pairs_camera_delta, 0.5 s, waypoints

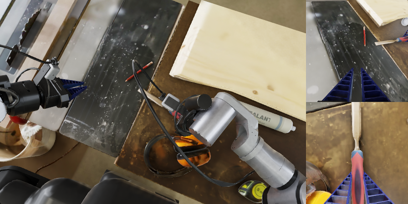R 101 55 883, -23 3 97, 56 -81 16, 25. L -228 -54 832, 72 -26 65, 60 70 -39, 18. Camera 891, 0 -20 -98

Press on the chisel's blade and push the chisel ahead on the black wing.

R: position x=-49 y=-29 z=-33 rotation rx=+0.0 ry=+0.1 rz=+0.3 grip=-25 | L: position x=+34 y=+3 z=+20 rotation rx=-0.2 ry=+0.1 rz=+0.4 grip=-11
